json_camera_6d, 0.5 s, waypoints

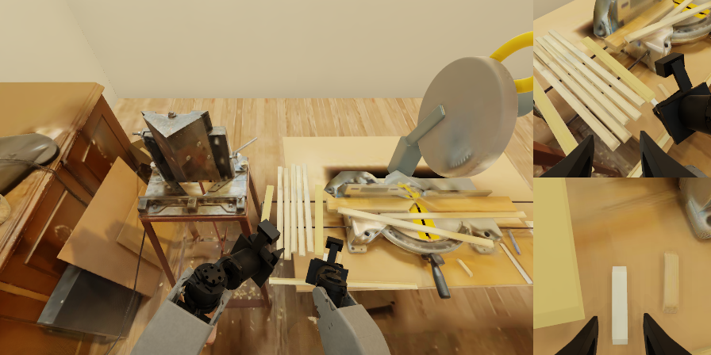R 175 270 794, 15 6 99, 96 24 -16, 35. L 20 164 629, 61 -14 78, 68 60 -42, 35. Base. Head 0 56. Camera 823, 1 -58 -81
{"right": {"position": [0.175, 0.270, 0.794], "rotation": [0.244, -0.970, 0.016, 0.957, 0.239, -0.162], "gripper": 0.035}, "left": {"position": [0.020, 0.164, 0.629], "rotation": [0.408, -0.785, -0.466, 0.677, 0.603, -0.423], "gripper": 0.035}, "base": [0.000, 0.000, 0.000], "head": [0.000, 0.973]}

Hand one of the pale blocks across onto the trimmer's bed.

{"right": {"position": [0.174, 0.273, 0.798], "rotation": [0.244, -0.970, 0.012, 0.958, 0.239, -0.162], "gripper": 0.036}, "left": {"position": [0.020, 0.164, 0.629], "rotation": [0.408, -0.785, -0.466, 0.677, 0.603, -0.423], "gripper": 0.035}, "base": [0.000, 0.000, 0.000], "head": [0.000, 0.973]}
